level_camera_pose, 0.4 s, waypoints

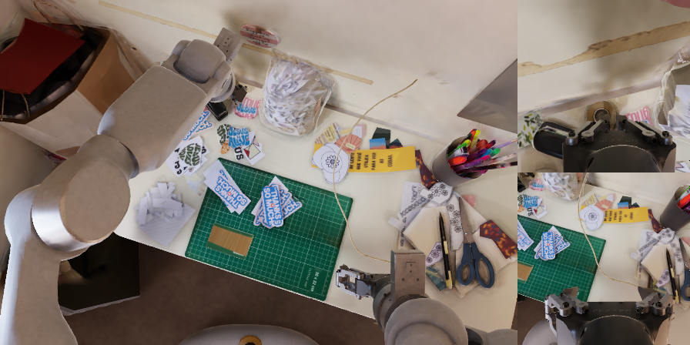R 193 931 49, 0 94 35, 100 0 -1, 94. L -54 1091 434, 16 95 26, 85 0 -53, 11. Camera 1103, 0 97 23, 100 0 0
R548733262500594535600500499094 L487773359516595526585500447011

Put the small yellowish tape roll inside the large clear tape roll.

L487766359516595526585500447000
